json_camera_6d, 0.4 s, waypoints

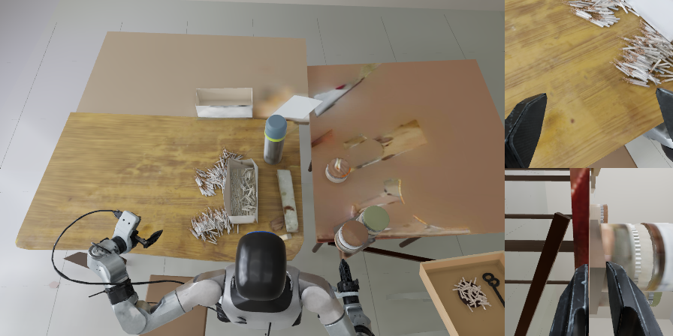R 308 322 1058, -8 -87 48, 0 -48 -88, 12. L -315 175 946, 45 -30 84, 85 44 -29, 82. Camera 1093, 0 -47 -89
{"right": {"position": [0.308, 0.322, 1.058], "rotation": [-0.996, 0.073, -0.042, 0.002, -0.481, -0.877], "gripper": 0.012}, "left": {"position": [-0.315, 0.175, 0.946], "rotation": [0.279, -0.846, -0.455, 0.849, 0.438, -0.293], "gripper": 0.082}}

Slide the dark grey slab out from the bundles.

{"right": {"position": [0.306, 0.324, 1.055], "rotation": [-0.995, 0.088, -0.052, 0.005, -0.468, -0.884], "gripper": 0.026}, "left": {"position": [-0.315, 0.175, 0.946], "rotation": [0.280, -0.845, -0.455, 0.849, 0.439, -0.293], "gripper": 0.082}}
